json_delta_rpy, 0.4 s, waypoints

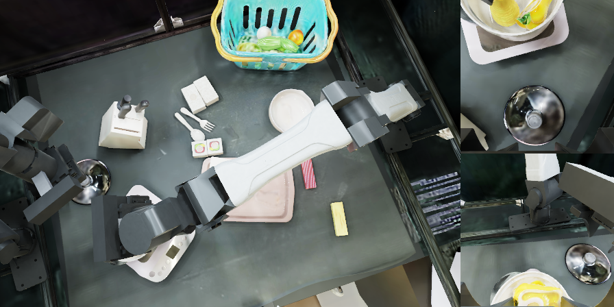R -58 204 117, 17 87 -47, 98 -19 -1, 52. L 103 300 81, -26 -9 -96, -37 93 1, 46. Camera -116 -4 723, 21 -8 -97, -34 -94 0

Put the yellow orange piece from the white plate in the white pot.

{"right": {"position": {"x": -4.8, "y": 11.5, "z": 3.2}, "rotation": {"roll": 1.9, "pitch": -0.7, "yaw": 0.1}, "grip": 0.57}, "left": {"position": {"x": -0.1, "y": 0.0, "z": 0.2}}}
